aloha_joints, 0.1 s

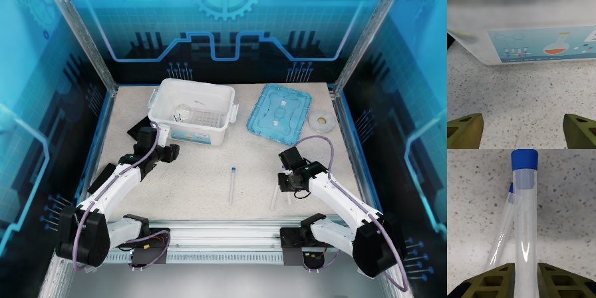R joints 24 62 35 -49 6 22, 188 -241 66, 26 0 -96, 3 -100 1, 14. L joints -14 67 38 -17 0 0, 320 227 132, 68 -16 -71, -23 -97 0, 58. Camera -165 2 959, 50 0 -87, 0 -100 0
[-0.236, 1.162, 0.671, -0.299, 0.005, -0.002, 0.62, 0.417, 1.074, 0.607, -0.860, 0.111, 0.383, 0.15]

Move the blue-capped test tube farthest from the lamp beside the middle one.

[-0.236, 1.162, 0.671, -0.299, 0.005, -0.002, 0.62, 0.364, 1.073, 0.527, -0.735, 0.088, 0.333, 0.09]
